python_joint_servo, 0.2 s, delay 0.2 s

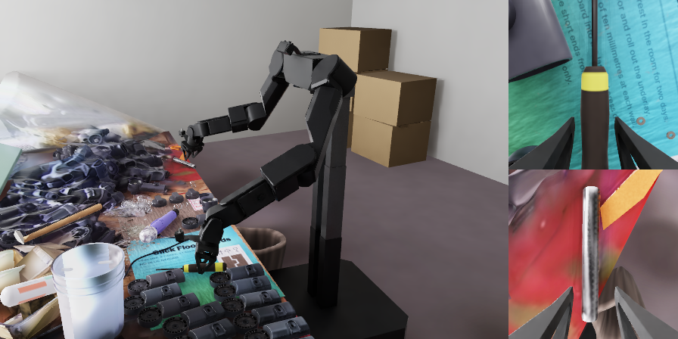R joints -12 39 5 -65 -52 -51 51, 473 -594 54, 16 -36 -92, -90 -44 2, 43. L joints 42 -34 -52 39 52 -15 -47, 642 380 20, 27 -7 -96, -27 -96 -1, 40. Torso joints 20. Base. Camera 900 1607 796, -31 -89 -34, -94 33 0
right.servo_j([-0.214, 0.688, 0.094, -1.133, -0.902, -0.886, 0.897])
right.gripper.move(0.043)
left.servo_j([0.727, -0.589, -0.915, 0.680, 0.915, -0.257, -0.818])
left.gripper.move(0.040)
torso.move(0.020)
base.move(0.000, 0.000, 0.000)

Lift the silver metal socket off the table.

right.servo_j([-0.235, 0.651, 0.081, -1.029, -0.922, -0.810, 0.827])
right.gripper.move(0.044)
left.servo_j([0.721, -0.613, -0.898, 0.775, 0.922, -0.216, -0.884])
left.gripper.move(0.042)
